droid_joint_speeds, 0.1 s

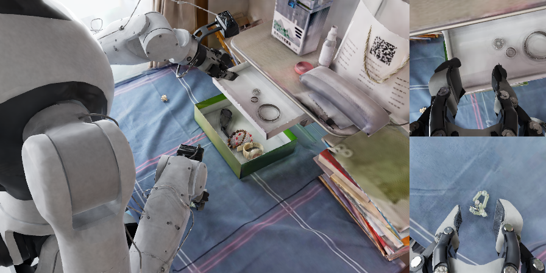R joints -96 -59 59 -121 -74 -4 73, 247 -116 22, 24 25 -94, 71 -70 0, 47. L joints 54 -76 -44 -117 84 39 -81, 468 31 274, 76 -17 -63, -22 -98 0, 41. Camera -24 -572 920, 37 53 -77, 83 -56 1

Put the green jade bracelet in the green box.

[0.01, -0.01, -0.02, 0.12, -0.01, -0.01, -0.08, 0.61, 0.24, 0.34, -0.24, -0.34, -0.11, 0.01, -0.03, 0.66]
